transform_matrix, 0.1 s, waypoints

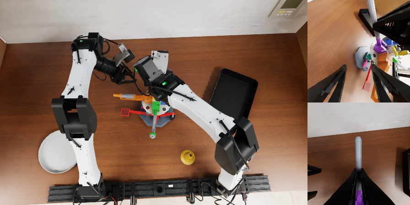R 438 -10 198, 72 -9 -69, -12 -99 -1, 11. L 439 104 168, -6 -75 -66, -83 -33 44, 55. Camera 30 31 903, 37 -2 -93, -5 -100 0
right matrix: 0.683 -0.124 0.720 0.438 -0.090 -0.992 -0.085 -0.010 0.725 -0.007 -0.689 0.198; gripper: 0.011
left matrix: 0.549 -0.834 -0.057 0.439 -0.576 -0.328 -0.749 0.104 0.606 0.444 -0.661 0.168; gripper: 0.055

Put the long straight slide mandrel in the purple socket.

right matrix: 0.679 -0.139 0.721 0.434 -0.105 -0.990 -0.092 -0.010 0.727 -0.013 -0.687 0.197; gripper: 0.000
left matrix: 0.545 -0.836 -0.056 0.439 -0.575 -0.325 -0.751 0.103 0.610 0.441 -0.658 0.169; gripper: 0.056
